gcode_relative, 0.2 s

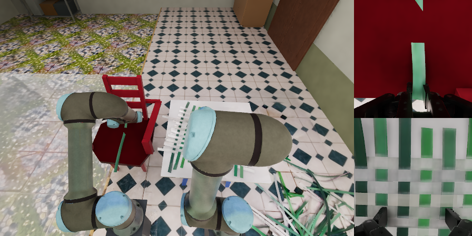R 399 -132 4, 0 0 -100, 20 98 0, 87. L 721 443 -145, 32 0 -95, 0 100 0, 18. Camera -127 -23 908, 64 4 -77, 4 -100 -1

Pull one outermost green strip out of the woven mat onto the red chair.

T1 G91 G1 X0.3 Y-0.1 Z3.2 A0.0 B0.0 C0.0 S87.1
T2 G91 G1 X0.0 Y0.0 Z0.0 A0.0 B0.0 C0.0 S58.5
